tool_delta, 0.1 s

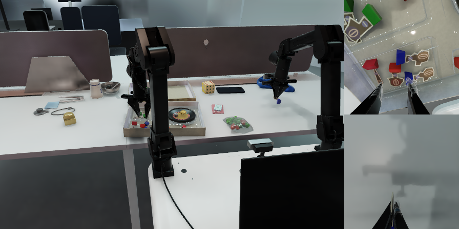R 510 499 1085, 0 100 0, 99 0 14, 4. L -121 489 884, 3 100 -1, 95 -3 -32, 34. Camera 559, 0 48 88, 100 0 0

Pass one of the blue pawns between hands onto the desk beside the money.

R495499501500498500496 L498498500502499500501
